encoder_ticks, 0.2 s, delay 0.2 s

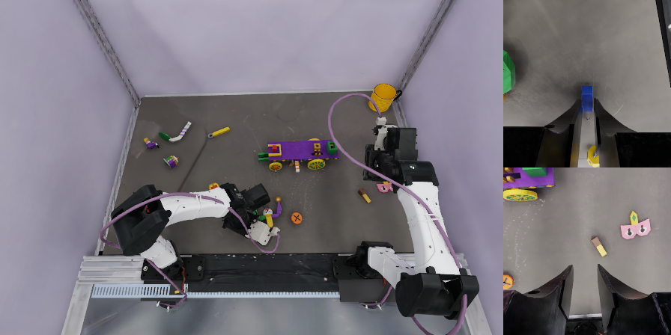R joints -3 58 58 -52 0 0, 249 -319 184, 60 -3 -80, -4 -100 1, 28. L joints -60 90 50 -47 5 59, 134 105 20, -6 -8 -99, -87 49 1, 11. Camera -162 12 954, 49 4 -87, 0 -100 -4
2012,2710,2705,1462,2045,2043,28,1361,3074,2611,1515,2106,2719,11

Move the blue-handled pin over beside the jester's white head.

2012,2710,2705,1462,2045,2043,28,1359,3071,2605,1521,2095,2726,0
